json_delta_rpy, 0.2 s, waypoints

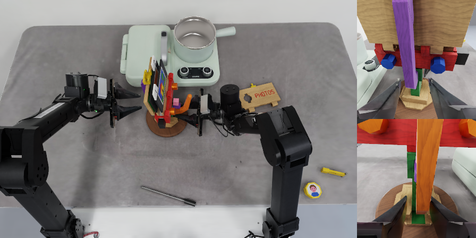R 388 -20 59, 8 98 -21, 100 -7 2, 29. L 386 114 141, 11 -98 -17, -99 -11 1, 36. Camera -12 -12 873, 42 -1 -91, -1 -100 0

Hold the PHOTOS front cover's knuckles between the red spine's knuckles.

{"right": {"position": {"x": 6.2, "y": 0.2, "z": 0.1}, "rotation": {"roll": -0.6, "pitch": -0.8, "yaw": -1.7}}, "left": {"position": {"x": -0.1, "y": 0.0, "z": 0.1}, "grip": 0.40}}
